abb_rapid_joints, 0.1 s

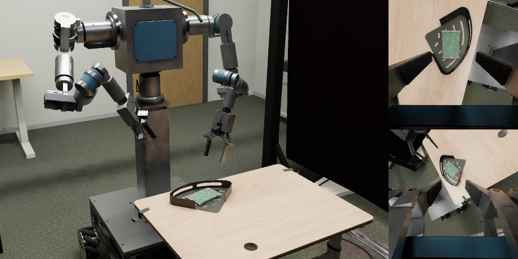R joints 148 -77 -95 -63 52 121 -36, 472 -186 319, -9 54 -84, 80 -46 -38, 55. L joints -102 -86 137 -108 -20 93 23, 406 121 154, 10 -34 -94, -97 -24 -1, 93. Camera 1914 -770 933, -83 44 -34, 47 88 0
T_ROB_R: MoveAbsJ [147.6,-76.6,-95.4,-63.0,52.2,121.1,-36.5], vmax, fine, tool0;
T_ROB_R: g_MoveTo 54.8;
T_ROB_L: MoveAbsJ [-101.6,-85.7,137.2,-108.1,-20.5,93.3,23.2], vmax, fine, tool0;
T_ROB_L: g_MoveTo 92.5;

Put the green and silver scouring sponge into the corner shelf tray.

Stop;
